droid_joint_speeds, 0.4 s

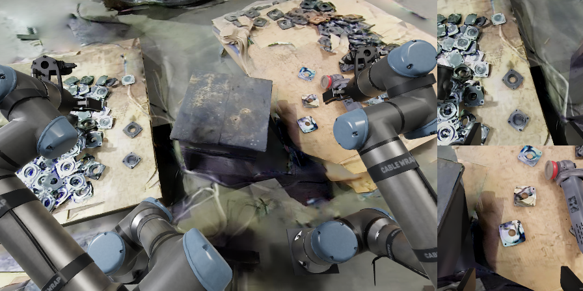R joints -74 -60 -113 -75 83 12, 401 -400 380, 41 -1 -91, 4 -100 3, 88. L joints -45 -53 -111 -85 69 41, 378 391 412, 48 -2 -87, -2 -100 1, 88. Camera -102 12 1011, 49 -2 -87, -5 -100 0

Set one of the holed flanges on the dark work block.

[-0.13, -0.64, -0.01, 0.21, 0.12, -0.38, 0.00, 0.00, 0.00, 0.00, 0.00, 0.00, 0.00, 0.00]
